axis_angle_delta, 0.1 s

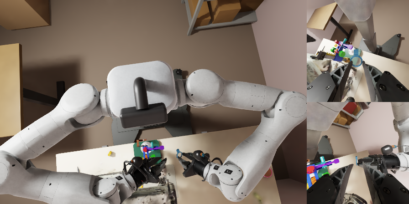R 240 39 278, -27 79 -56, 35 62 71, 32. L 251 128 203, -30 -51 -80, -37 84 -40, 32. Camera 113 18 1047, -16 2 -99, 14 99 0

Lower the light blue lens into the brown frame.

right position: -0.3 0.3 -0.2; rotation: 0.06 0.15 0.99 0.3; gripper: 3.1
left position: 0.0 -3.2 3.1; rotation: -0.53 0.69 0.49 8.0; gripper: 0.0
